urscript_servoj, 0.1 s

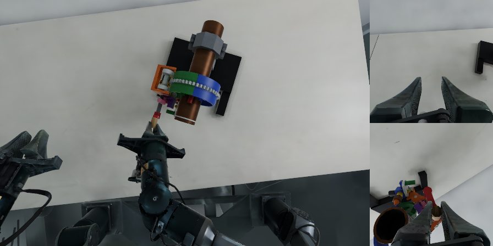R joints 66 112 -86 -42 51 -65, 298 76 191, 66 14 -74, 30 85 43, 15. L joints 3 57 -50 -3 42 4, 291 316 292, 74 3 -67, 4 -100 -1, 34. Camera 296 -17 696, 2 1 -100, -5 -100 -1
servoj([1.1603, 1.9465, -1.4996, -0.7403, 0.8932, -1.1263]) # right
rq_move(216) # right
servoj([0.0486, 0.9946, -0.8814, -0.0524, 0.7260, 0.0759]) # left
rq_move(167) # left

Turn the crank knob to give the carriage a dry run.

servoj([1.1544, 1.9320, -1.4655, -0.7415, 0.8744, -1.1141]) # right
rq_move(255) # right
